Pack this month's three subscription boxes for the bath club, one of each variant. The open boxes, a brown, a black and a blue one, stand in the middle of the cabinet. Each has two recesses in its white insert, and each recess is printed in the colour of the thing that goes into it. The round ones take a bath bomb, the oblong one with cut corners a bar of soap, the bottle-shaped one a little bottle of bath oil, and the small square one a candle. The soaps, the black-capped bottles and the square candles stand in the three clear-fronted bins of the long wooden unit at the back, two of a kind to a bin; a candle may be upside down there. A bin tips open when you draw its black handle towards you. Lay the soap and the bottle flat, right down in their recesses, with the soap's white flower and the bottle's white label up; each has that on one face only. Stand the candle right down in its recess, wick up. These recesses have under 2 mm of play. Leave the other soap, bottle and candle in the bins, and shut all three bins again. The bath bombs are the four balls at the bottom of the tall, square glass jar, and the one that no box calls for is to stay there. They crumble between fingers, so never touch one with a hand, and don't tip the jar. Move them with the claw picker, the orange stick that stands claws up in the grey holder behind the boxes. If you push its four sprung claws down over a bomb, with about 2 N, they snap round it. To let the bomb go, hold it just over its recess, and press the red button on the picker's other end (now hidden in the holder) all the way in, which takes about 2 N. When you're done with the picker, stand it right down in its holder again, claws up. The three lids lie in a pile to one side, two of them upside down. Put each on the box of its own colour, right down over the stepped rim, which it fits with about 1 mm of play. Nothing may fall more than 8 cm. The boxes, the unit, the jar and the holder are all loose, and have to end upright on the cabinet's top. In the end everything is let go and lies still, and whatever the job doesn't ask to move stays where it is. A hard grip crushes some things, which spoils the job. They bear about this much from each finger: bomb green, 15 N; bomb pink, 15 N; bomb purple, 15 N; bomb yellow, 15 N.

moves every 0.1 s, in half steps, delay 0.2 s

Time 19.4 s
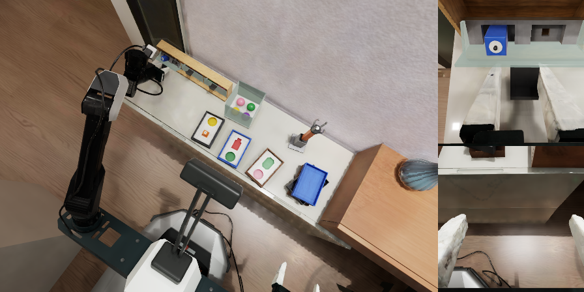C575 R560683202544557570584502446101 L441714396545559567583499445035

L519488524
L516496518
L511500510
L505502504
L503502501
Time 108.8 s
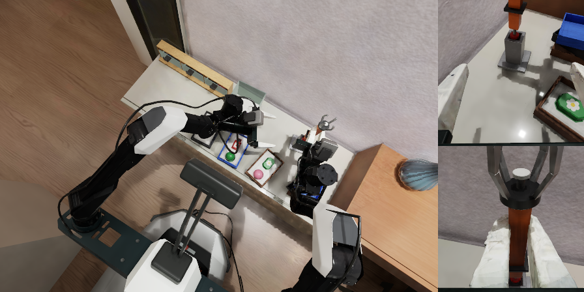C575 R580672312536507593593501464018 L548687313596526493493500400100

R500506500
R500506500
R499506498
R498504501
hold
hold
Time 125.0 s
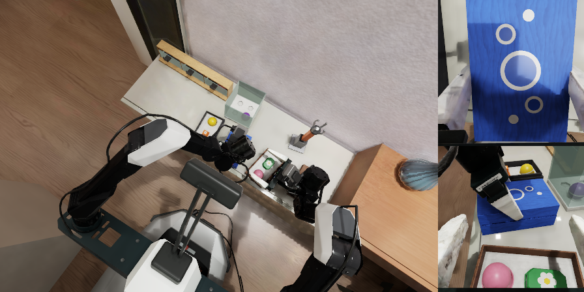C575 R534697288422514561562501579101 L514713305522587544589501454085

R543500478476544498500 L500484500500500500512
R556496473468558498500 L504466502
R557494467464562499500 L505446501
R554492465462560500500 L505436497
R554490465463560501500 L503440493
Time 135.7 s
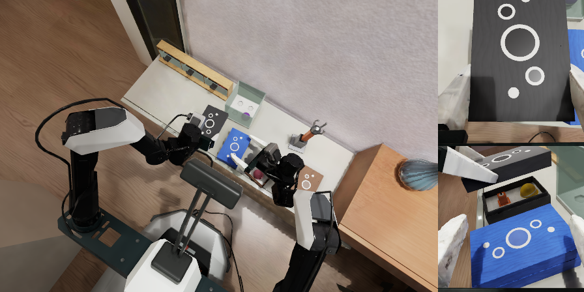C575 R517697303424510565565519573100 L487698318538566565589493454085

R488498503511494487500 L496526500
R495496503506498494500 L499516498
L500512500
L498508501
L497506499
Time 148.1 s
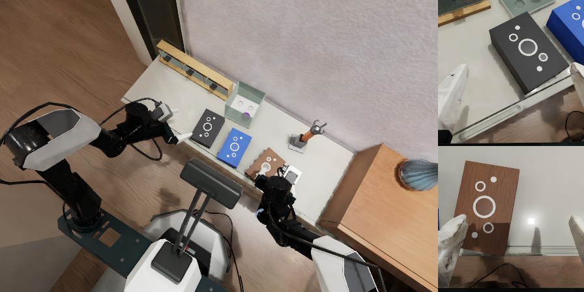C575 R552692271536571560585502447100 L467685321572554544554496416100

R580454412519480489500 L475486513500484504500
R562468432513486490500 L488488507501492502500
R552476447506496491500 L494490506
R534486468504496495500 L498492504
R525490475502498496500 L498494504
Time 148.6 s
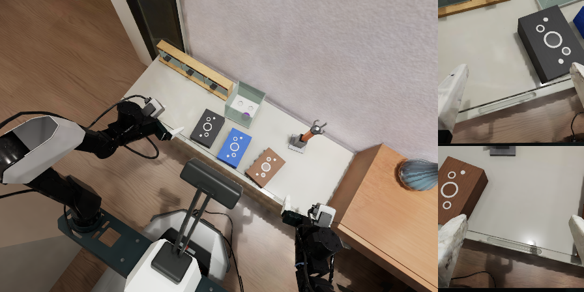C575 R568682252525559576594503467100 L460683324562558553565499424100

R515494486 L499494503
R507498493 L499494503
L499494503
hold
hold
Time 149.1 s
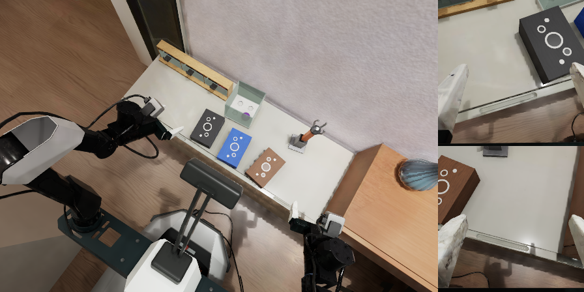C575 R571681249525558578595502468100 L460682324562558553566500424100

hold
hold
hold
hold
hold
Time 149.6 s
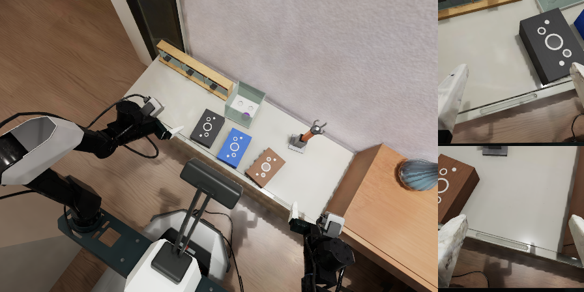C575 R571681248525558577595501468100 L460682324562558553566500425100

hold
hold
hold
hold
hold
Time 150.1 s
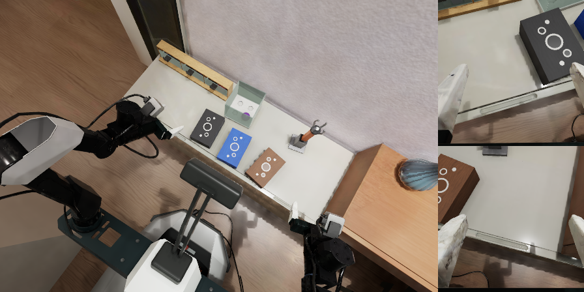C575 R571681248525558577595501468100 L460682324562558553566500425100

hold
hold
hold
hold
hold
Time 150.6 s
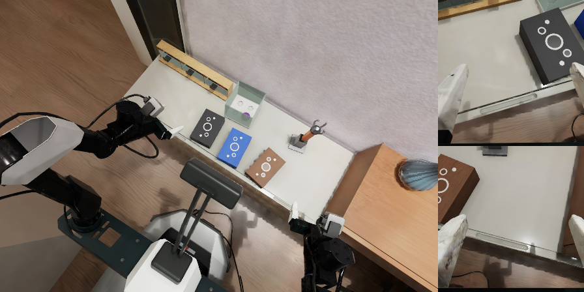C575 R571681248525558577595501468100 L460682324562558553566500425100

done
